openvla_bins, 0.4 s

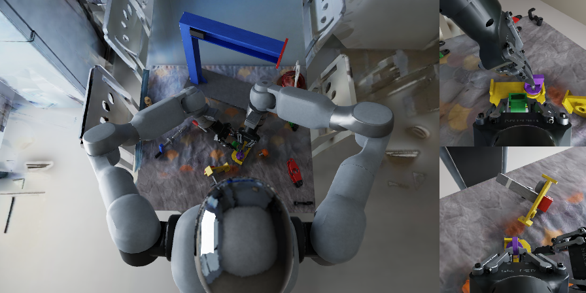R 88 26 1205, -23 68 69, -87 -46 16, 10. L 75 -1 1239, 62 55 56, -50 83 -26, 33. Camera 1217, -1 -31 -95

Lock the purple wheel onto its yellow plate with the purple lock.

128 129 133 128 128 128 0 128 128 128 128 128 128 0
